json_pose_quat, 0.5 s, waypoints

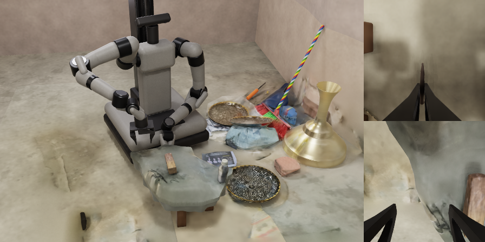R 395 -247 358, 4 2 -100, 34 94 3, 61. L 286 -108 41, 12 -27 -96, -96 22 -18, 5. Camera 1642 -719 1373, -73 39 -56, 47 88 0
{"right": {"position": [0.395, -0.247, 0.358], "rotation": [0.016, 0.172, 0.985, 0.014], "gripper": 0.061}, "left": {"position": [0.286, -0.108, 0.041], "rotation": [0.034, 0.609, -0.779, 0.144], "gripper": 0.005}}

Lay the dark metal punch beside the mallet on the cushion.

{"right": {"gripper": 0.062}, "left": {"position": [0.301, -0.004, 0.072], "rotation": [0.023, 0.563, -0.810, 0.163], "gripper": 0.000}}
